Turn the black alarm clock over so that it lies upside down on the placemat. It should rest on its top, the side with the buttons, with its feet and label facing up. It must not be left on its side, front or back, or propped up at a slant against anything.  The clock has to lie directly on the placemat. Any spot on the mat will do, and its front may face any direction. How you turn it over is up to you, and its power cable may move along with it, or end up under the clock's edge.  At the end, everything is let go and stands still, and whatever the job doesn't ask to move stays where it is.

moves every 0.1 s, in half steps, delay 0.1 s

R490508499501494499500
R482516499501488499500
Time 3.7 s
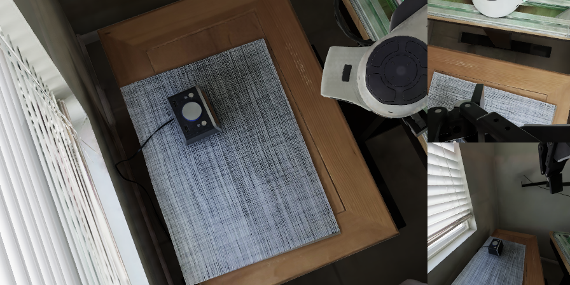C576 R565739328523594524556507418087e638652388

R463532498504476498500
R445546497507466498500
R432560499510458495500
R425568498511454494500
R439554497510462495500
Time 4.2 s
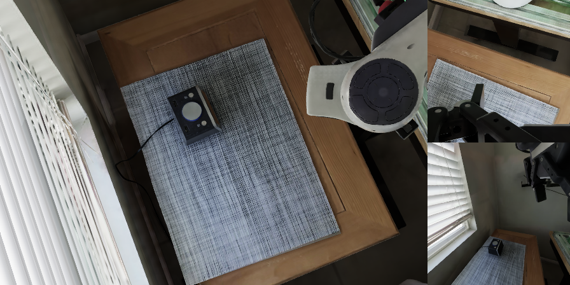C576 R559745328520594529568508427087e632649384

R436554495510462495500
R431552495510460495500
R438542493508464497500
R433548495507464496500
R428552495508462494500
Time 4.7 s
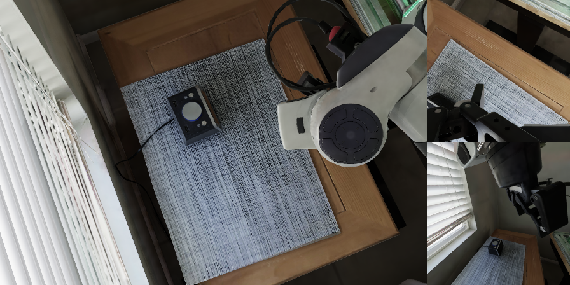C576 R549757328515591538582510444087e619644376

R432546496507466496500
R428552498507464496500
R421558499508462494500
R426554499507466496500
R425558501507466496500
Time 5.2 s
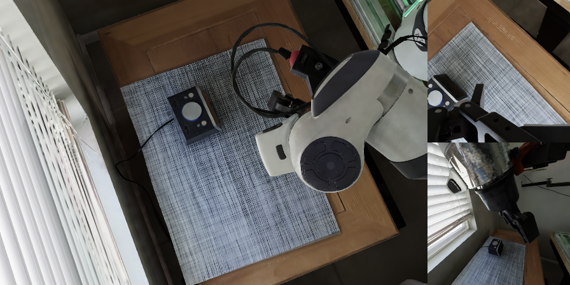C576 R539767328508589545592510463087e608643368

R421562502506466494500
R426558502506468494500
R424562505506468494500
R419566504507466496500
R425562503507468496500
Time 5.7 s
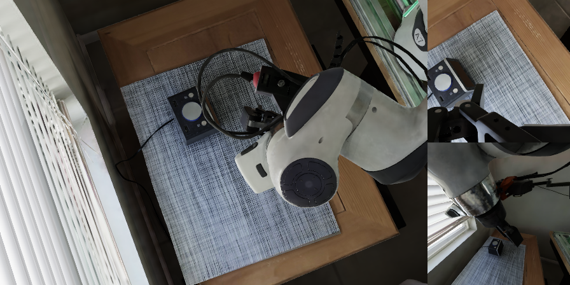C576 R529778330501587549598509482087e595644361

R424566502506468494500
R422570503506466494500
R424566505506468494500
R422570506506468494500
R421572505506468494500
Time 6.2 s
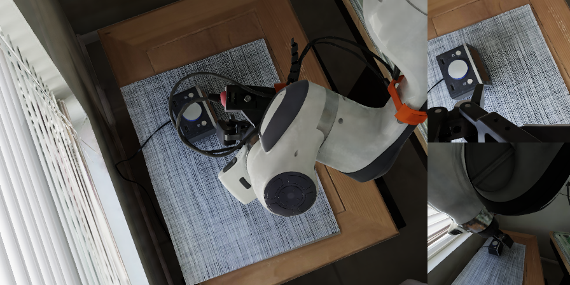C576 R518790331494585552600507502087e582648355

R425568503504470496500
R425572506504470496500
R422574506504470496500
R428568506506472497500
R431566506504474496500
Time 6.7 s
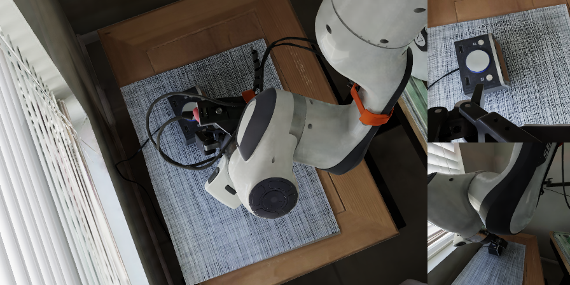C576 R507802333486583553598504519087e569655350

R435562505504476496500
R439554503503478497500
R445546503503480497500
R452538501501482499500
R459530500501486499500
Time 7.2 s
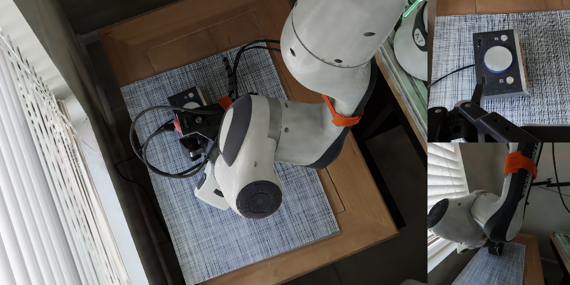C576 R499812335482582554595501530087e560662346

R463524501500488500500
R466520501499488499500
R467518499499488499500
R469518501499490499500
R469518501500490500500
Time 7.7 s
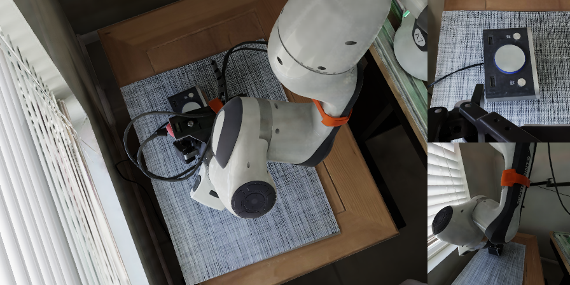C576 R496816335480582554594500535087e557665345

R473516499500490500500
R476512499500492500500
R480506498497494500500
R480504498
R482502499
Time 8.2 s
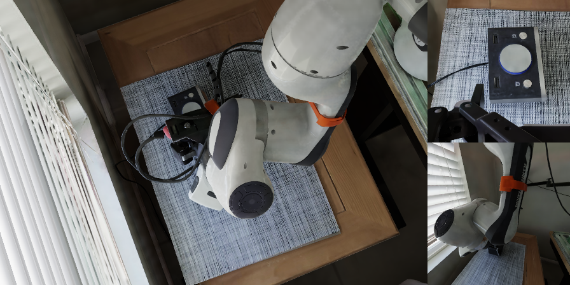C576 R494818336479582554593500537087e555666345

R482500499
R486502500
R492502500
R496502499
hold
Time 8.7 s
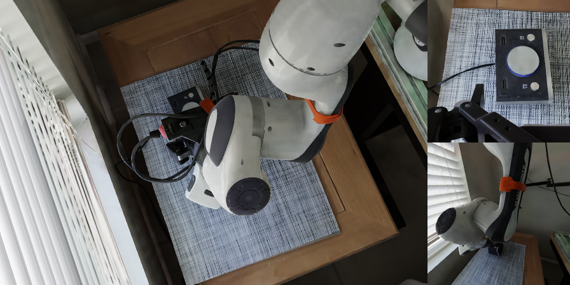C576 R492818336478582553592500539087e554667345

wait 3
R500508503
R497518506
R495534511500498500500
R491548519
R491556524
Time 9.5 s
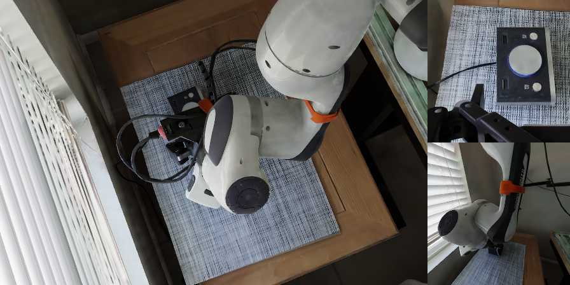C576 R492821336477582552591499541087e553668345

R489560526
R491554524500504503500
R491548521
R491536516
R492528512499504504500
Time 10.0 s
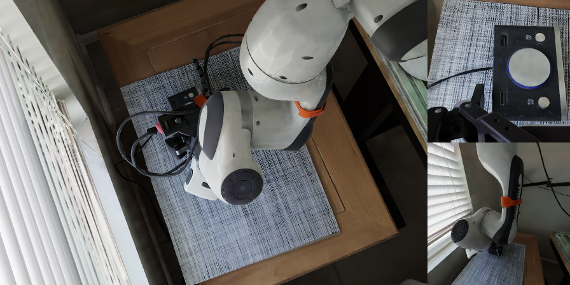C576 R490830342478582553591498542087e548674343

R496516507497504506500
R500508503497504506500
R501502501497504506460
R503500500499506504460
R504500501499506504460
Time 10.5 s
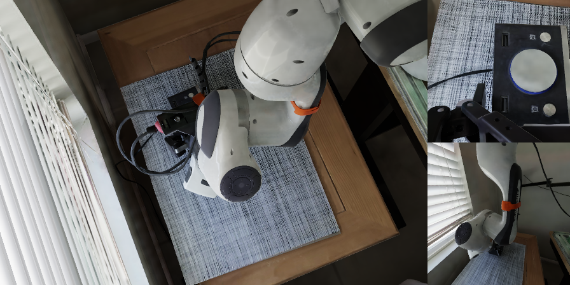C576 R490833343477582552590498543079e546676343

R504500501499506504460
R504500501499506504460
R506500503499504504460
R506488500
R506476500499502501490
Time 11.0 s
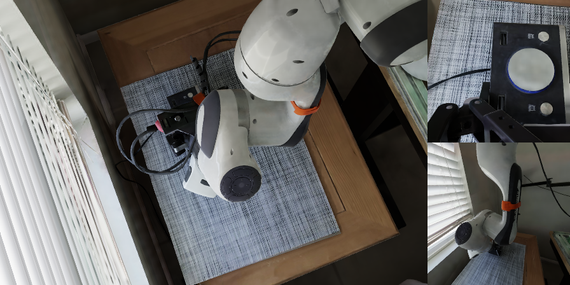C576 R490833343477582552591499542075e546676343

R508452494486502495490
R512428487476500488490
R518416484463498478490
R524410484457496473490
R528416485455494471490
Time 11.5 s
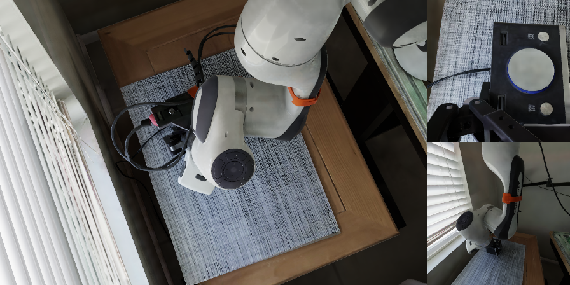C576 R489829340482589541591499542075e548672349

R531428485455492471490
R533442482455490471490
R536452479455490471490
R533460479455490471490
R532464478455488471490
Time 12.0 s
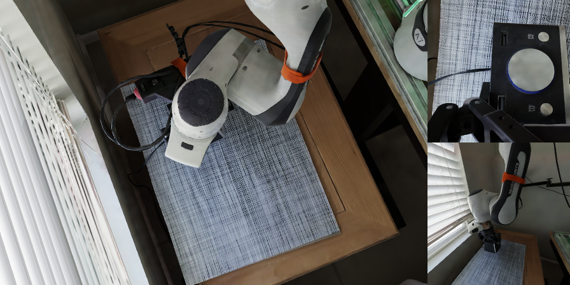C576 R491820336498599513589496545075e551664365

R528468477454488473490
R528474477454488473490
R529482475454488470490
R529488472451488467490
R525492465450488466490
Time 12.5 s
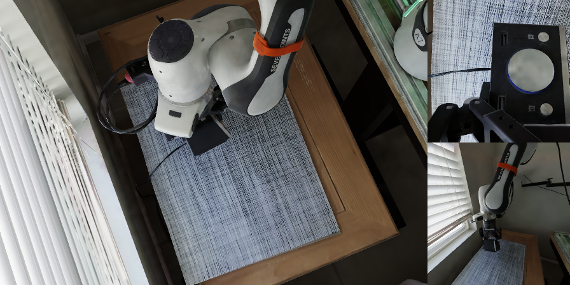C576 R494816333513598485586496550075e551665382

R517494461447488466490
R513496457444490466490
R512496456443490468490
R509498456441490466490
R507500457440490468490
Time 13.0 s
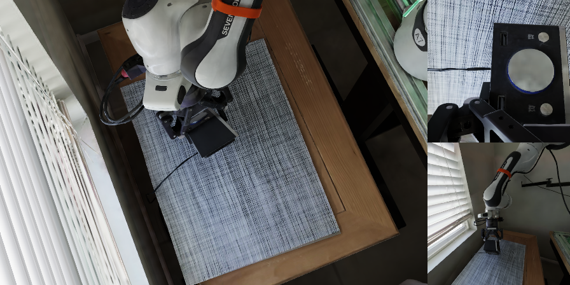C576 R497817331532586461583495555075e547675399

R503508459440490468490
R500514462440490468490
R498508465451492476490
R496508469463494484490
R498506473474494489490
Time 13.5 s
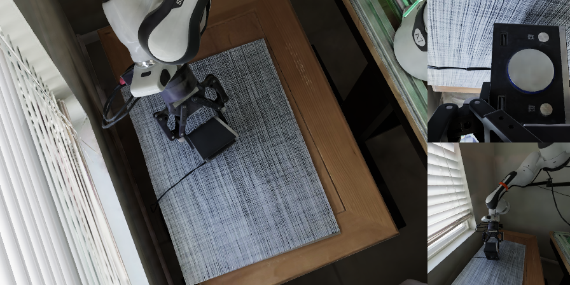C576 R498822329546567441581497559075e541693412

R502498477480494492490
R505496480484492493490
R505494483487492493490
R507496484489492495490
R507498484490492496490
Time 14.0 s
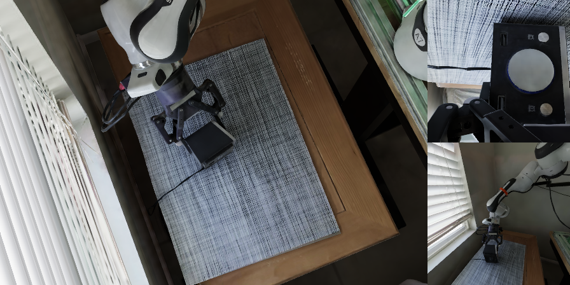C576 R497826328547561436581499559075e539701415

R508496486490492496490
R508492486490492496490
R508492486493492496490
R508492486493494496490
R511492486493494496490
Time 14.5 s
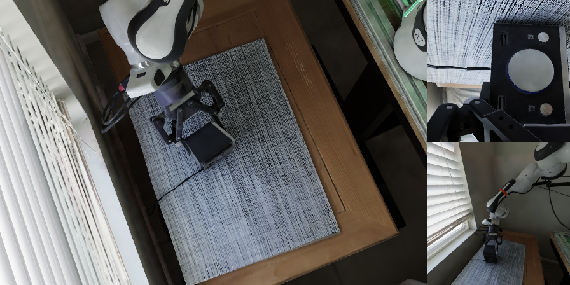C576 R497827328548560436581499559075e539703414

R511492486493494496490
R510492487494494497490
R505492489496496499490
R501492496
R500490500
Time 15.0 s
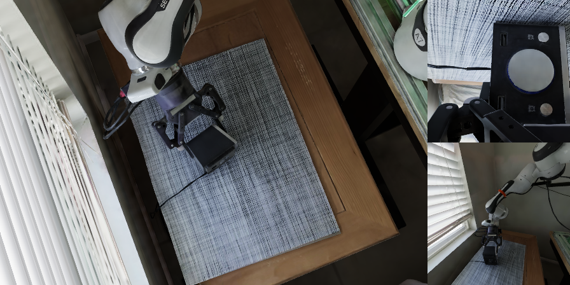C576 R498827326550558436579499561075e538703413

R500492506
R500494506
R500494506
R502494504
R502494504
R503494503
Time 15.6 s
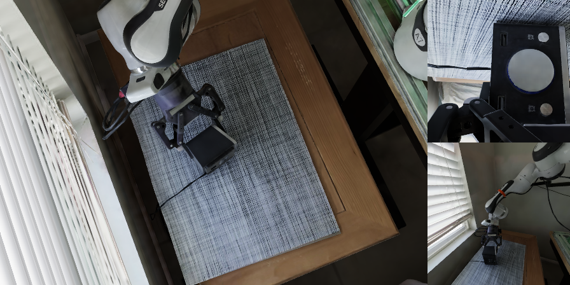C576 R498826326550557435579500561075e538703413

R501496501
R503496500
R504496498
R504496498
R504496498
R504498498
hold
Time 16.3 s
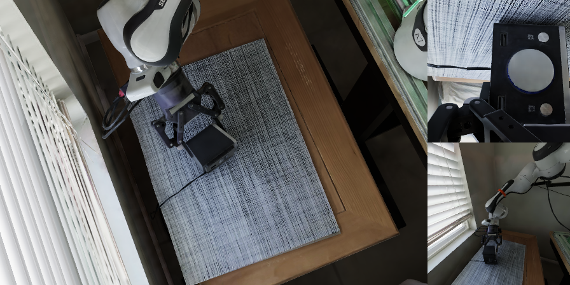C576 R498826326550557435579500561075e538703413

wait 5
R499508499
R499516499
R499516499
R499516499
R496516499500500500514
R496516499500500500512
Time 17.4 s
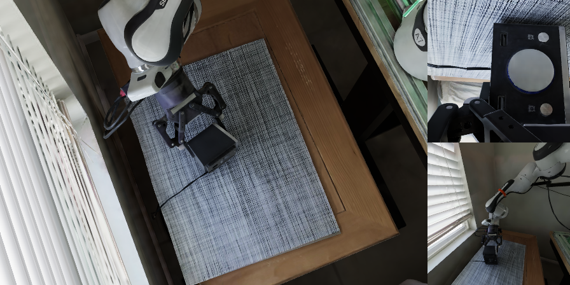C576 R498825326551557435579500562075e538702413

R496516499500500500512
R494514497500500500506
R489506506
R482496513
R471476528507500507500
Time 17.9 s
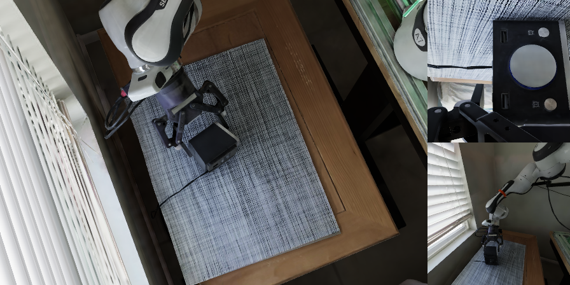C576 R498826327551557435579499561087e538703413

R464456541512498511500
R469444542526498519500
R476434540538498527500
R491440530546498533500
R509448525553498534500
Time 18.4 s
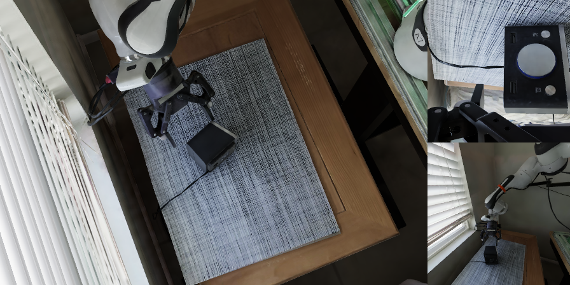C576 R490821330543566439580503560087e540695411

R522460521559498534500
R526468519559498534500
R526472519560500535500
R522476523560500535500
R520478525559502537500
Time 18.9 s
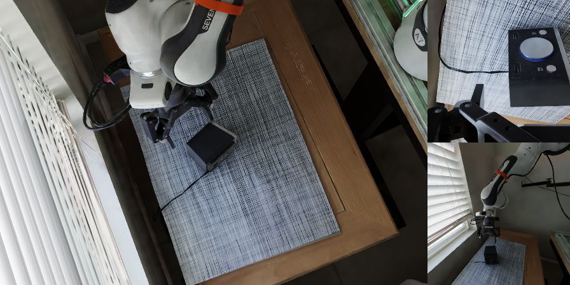C576 R490816330527588461579503562087e545676398

R518478525558502538500
R516476521555504538500
R515476519553504537500
R513476515550504537500
R512476511548504537500
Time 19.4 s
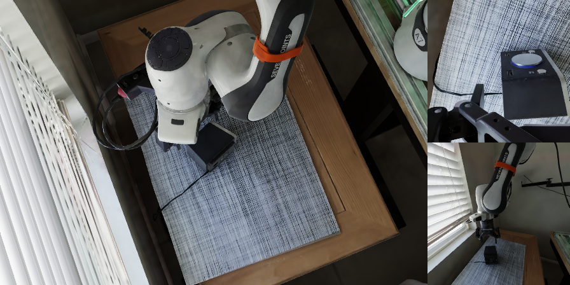C576 R491815331507599492578499563087e551664377

R511478505543504538500
R513482504541506539500
R513486501541506539500
R513490504541506539500
R511492505542506537500
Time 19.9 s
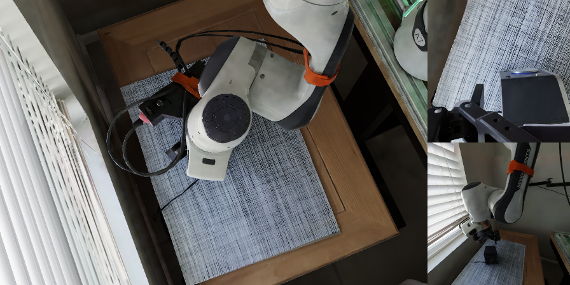C576 R493814330485597520577499563087e558660359

R506492506543506538500
R497492503538504536500
R492496500531504532500
R489502503520504522500
R485506507512504514500
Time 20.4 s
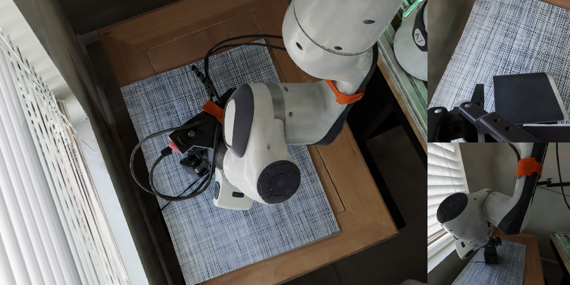C576 R496812329469585542578498563087e561660349

R485506510506502511500
R483506512503502508500
R488504510503502508500
R489504506502502507500
R494506503500502506500
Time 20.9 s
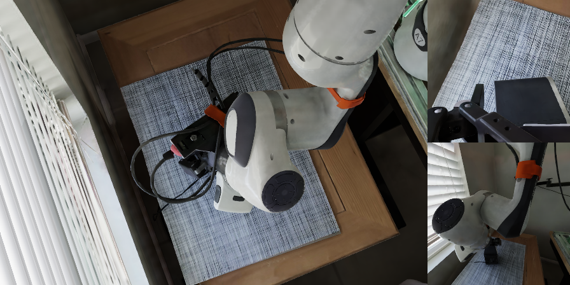C576 R495812330466583545578498562087e561661347

R496504502
hold
hold
hold
hold
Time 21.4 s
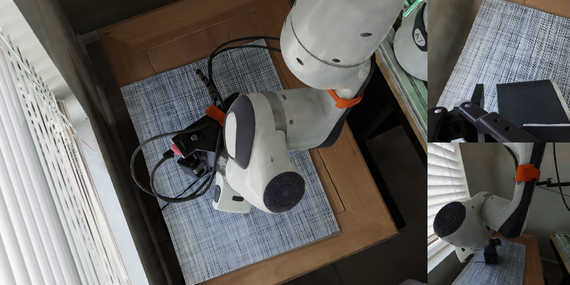C576 R494813330465582545579500561087e560661347

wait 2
R499502504500494500500
R495504509500486500500
R490514513500484500500
R492522517499486499500
R496534518496490496500
R498540514496494496500
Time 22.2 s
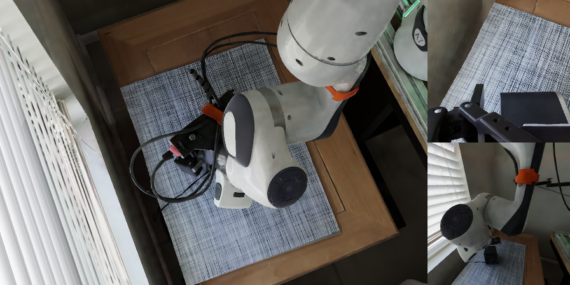C576 R491814332460580544574500567087e559662347

R504544507494498494500
R508548497496500496500
R514548488494500497500
R517550483494498497500
R519546480494498497500
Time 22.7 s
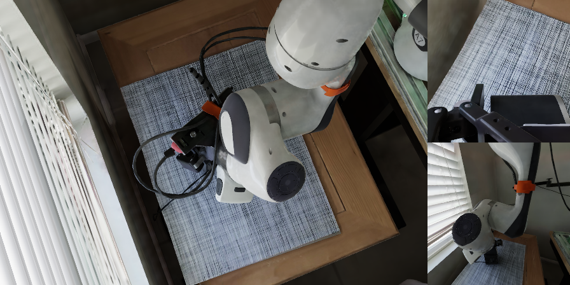C576 R492820334460580544573499568087e555666346

R519540480494498497500
R516532480494498497500
R514524480
R509516484
R508512486
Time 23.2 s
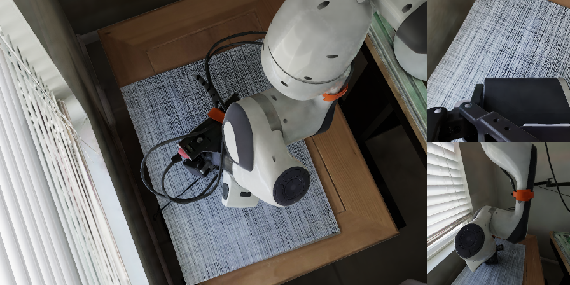C576 R494826333460581544573499568087e553669343

R508508488496500499460
R508506488496500499460
R507506490496500499460
R508506491496498499460
R508506491496498499460
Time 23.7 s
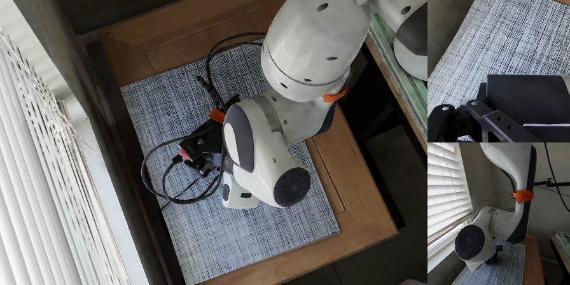C576 R494826333460581544573499568079e552669343

R508506491496500499460
R510496493494500497490
R508484494493500496490
R508464494485500486490
R507444498477500478490
